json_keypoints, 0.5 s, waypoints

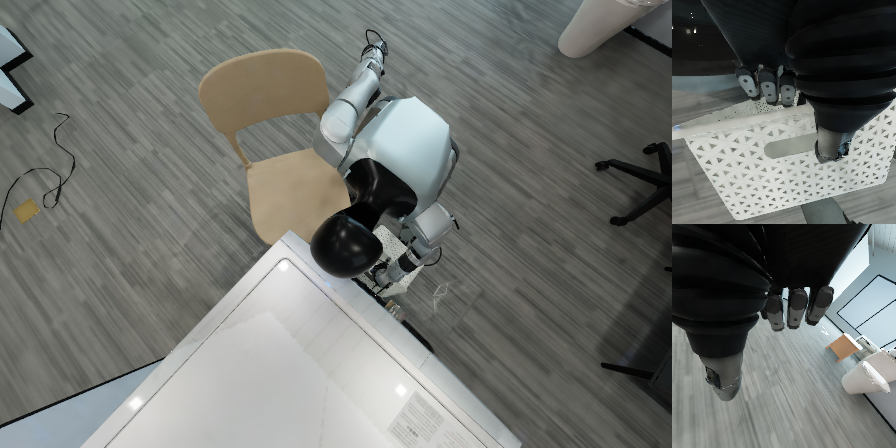R -460 -268 657, -21 35 -91, 78 63 6, 86, tips -17 -67 134, -18 -176 117, 3 -98 80, 17 -99 74, 32 -101 70. L 50 152 371, -87 16 -47, 44 -18 -88, 61, tips -18 69 136, -14 147 133, 4 95 83, 18 96 80, 32 99 76. Camera 223 48 1355, -19 -15 -97, -58 82 -2
{"right": {"points": [-435.7, -310.1, 767.1, -501.6, -301.6, 654.0, -419.2, -235.3, 660.6], "thumb": [-17.1, -66.8, 134.0], "index": [-18.4, -175.9, 117.4], "middle": [3.1, -97.8, 80.2], "ring": [17.2, -99.0, 74.1], "little": [32.4, -101.3, 70.4]}, "left": {"points": [154.6, 132.7, 427.9, 68.3, 144.4, 336.1, 32.6, 158.9, 406.8], "thumb": [-17.8, 69.5, 136.4], "index": [-13.6, 146.9, 132.7], "middle": [4.0, 94.5, 83.0], "ring": [17.8, 96.3, 79.6], "little": [32.3, 98.7, 75.6]}}

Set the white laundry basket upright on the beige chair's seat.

{"left": {"points": [149.7, 131.6, 422.2, 48.6, 149.3, 359.2, 40.1, 152.9, 377.0], "thumb": [-4.5, 94.6, 129.6], "index": [-6.4, 109.7, 123.7]}}
